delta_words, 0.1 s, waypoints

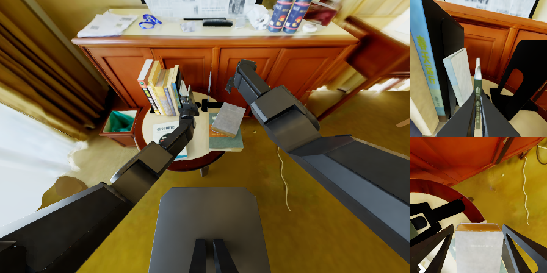R 186 434 516, 9 97 24, 92 1 -39, 89. L -81 464 498, 1 1 100, 99 -14 -1, 6. Base. Camera 565, 1 87 49, 100 -1 0

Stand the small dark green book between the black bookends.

R right 4 down 3 away 1 tipnear 1 cw 1 open 1 L left 1 down 7 away 4 tipaway 0 close 6 B500500500
